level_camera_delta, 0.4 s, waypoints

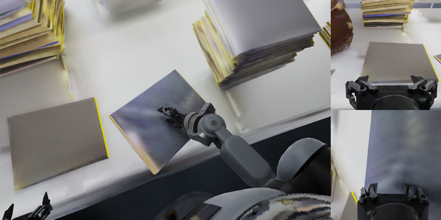R -11 1025 431, -56 70 45, 54 72 -43, 61. L -424 858 79, -27 61 75, 94 0 34, 102. Camera 1068, 0 91 40, 100 0 0

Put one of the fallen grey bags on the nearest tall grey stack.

R536507399498499499501 L473553574491520500500
